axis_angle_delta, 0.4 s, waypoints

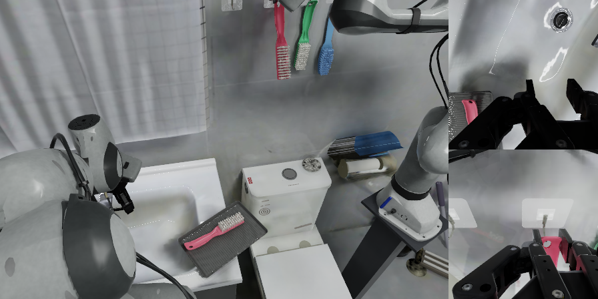R 432 -163 657, 77 -28 -57, -35 -94 0, 24. L 365 397 182, 2 -6 -100, 100 10 2, 40. Camera -257 423 966, 61 -36 -71, -51 -86 0

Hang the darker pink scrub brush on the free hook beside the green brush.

right position: 1.3 -0.5 -1.3; rotation: -0.31 -0.95 0.00 5.7; gripper: 0.0
left position: 0.0 0.0 0.0
